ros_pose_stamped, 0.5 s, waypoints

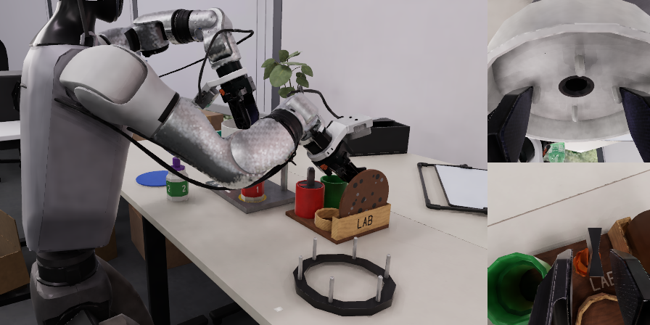R 426 -155 75, 66 -21 -72, -30 -96 1, 27. L 308 20 159, 28 -28 -92, 70 71 0, 63. Camera -116 -660 327, 49 82 -29, 86 -51 0
right_pose: {position: {x: 0.4256, y: -0.1555, z: 0.0751}, orientation: {x: 0.916, y: -0.137, z: 0.372, w: 0.059}}
right_gripper: {position: 0.0266}
left_pose: {position: {x: 0.3076, y: 0.0203, z: 0.1592}, orientation: {x: 0.371, y: 0.906, z: -0.078, w: 0.189}}
left_gripper: {position: 0.0630}

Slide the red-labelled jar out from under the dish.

right_pose: {position: {x: 0.3820, y: -0.1451, z: 0.1337}, orientation: {x: 0.894, y: -0.142, z: 0.426, w: 0.003}}
right_gripper: {position: 0.0280}
left_pose: {position: {x: 0.3078, y: 0.0201, z: 0.1591}, orientation: {x: 0.371, y: 0.906, z: -0.078, w: 0.189}}
left_gripper: {position: 0.0501}
